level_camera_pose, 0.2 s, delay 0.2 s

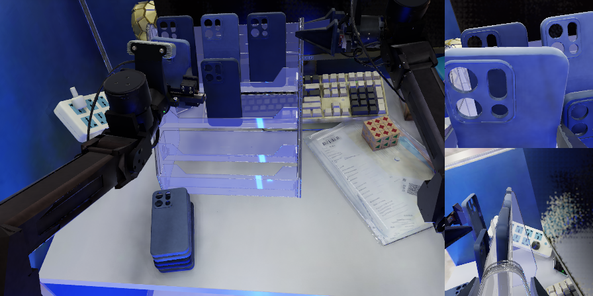R 94 465 694, -99 -5 15, 13 30 94, 41. L -157 475 628, 20 12 97, 97 9 -21, 71. Camera 766, -9 74 66, 99 12 0
R524616424401495515513530594041 L461619407520512597597509479071

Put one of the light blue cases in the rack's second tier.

R524616424401495515513530594026 L460617409511507599599499489058
